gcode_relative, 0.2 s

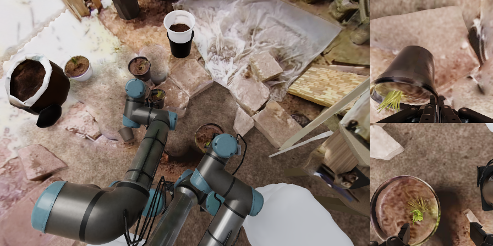R 228 -130 235, 8 -2 -100, -99 8 -8, 87. L 546 210 183, 36 6 -93, -20 98 -1, 6. Camera 107 1 1095, 29 0 -96, 0 -100 0

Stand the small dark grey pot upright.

T1 G91 G1 X0.0 Y0.0 Z0.0 A0.0 B0.0 C0.0 S87.6
T2 G91 G1 X-8.0 Y9.5 Z-1.3 A-0.2 B-4.1 C-3.5 S0.2
